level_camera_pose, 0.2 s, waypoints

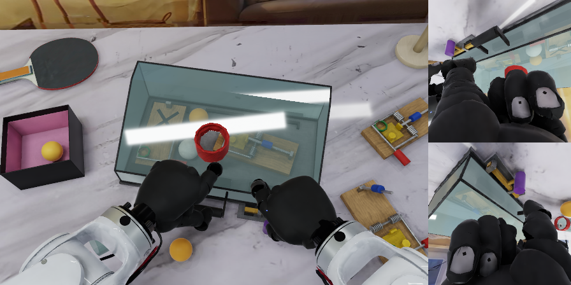R 77 615 208, -25 95 18, 11 21 -97, 44, tips -65 -104 192, -51 -158 205, -50 -116 104, -25 -109 113, -14 -107 107. L -36 591 227, 56 81 17, 14 -29 95, 43, tips -30 111 212, -14 155 213, -23 116 122, -2 109 119, 11 106 111. Camera 698, -3 88 48, 100 4 0
R519654302475595518511521403044t500500500i500500500m500500500r500500500l500500500 L491648307556581517514471595043t500500500i500500500m500500500r500500500l500500500

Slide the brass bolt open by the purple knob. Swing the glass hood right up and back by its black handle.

R518655301478596518513522403042 L491650305553583517516471594042
